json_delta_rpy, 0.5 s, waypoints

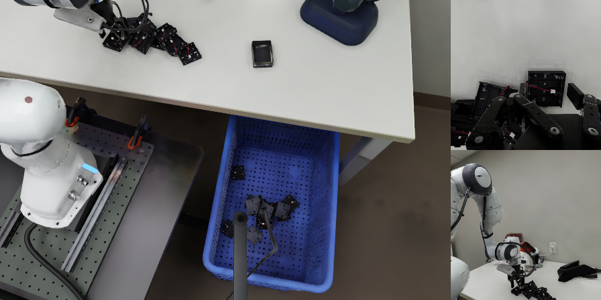R 422 65 28, 0 -1 -100, 8 100 -1, 68. Camera -152 -481 831, 37 12 -92, 30 -95 0

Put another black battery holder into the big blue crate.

{"arm": {"position": {"x": 1.9, "y": 0.6, "z": -18.0}, "rotation": {"roll": 0.1, "pitch": 0.1, "yaw": 0.2}}}
